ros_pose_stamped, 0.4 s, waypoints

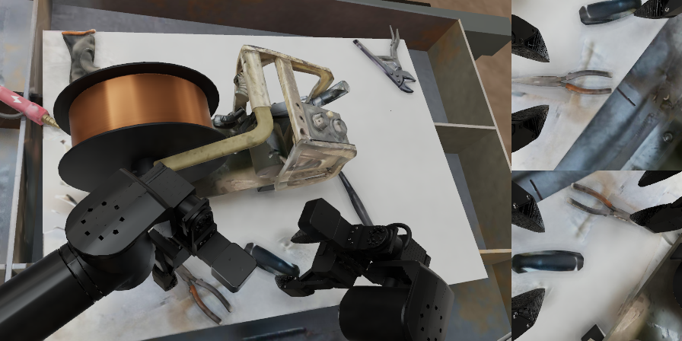R 315 -83 73, 19 32 -93, 87 -50 0, 73. L 305 98 71, -19 -18 -96, -68 73 0, 57. Camera 166 195 850, 37 -27 -89, -9 -96 26
right_pose: {position: {x: 0.3146, y: -0.0825, z: 0.0730}, orientation: {x: -0.849, y: -0.493, z: -0.166, w: 0.094}}
right_gripper: {position: 0.0732}
left_pose: {position: {x: 0.3051, y: 0.0981, z: 0.0707}, orientation: {x: 0.362, y: -0.922, z: 0.049, w: 0.125}}
left_gripper: {position: 0.0568}

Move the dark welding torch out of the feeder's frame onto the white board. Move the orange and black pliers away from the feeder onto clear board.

right_pose: {position: {x: 0.3201, y: -0.0774, z: 0.0227}, orientation: {x: -0.850, y: -0.492, z: -0.165, w: 0.094}}
right_gripper: {position: 0.0721}
left_pose: {position: {x: 0.3062, y: 0.0946, z: 0.0209}, orientation: {x: 0.363, y: -0.922, z: 0.048, w: 0.126}}
left_gripper: {position: 0.0561}
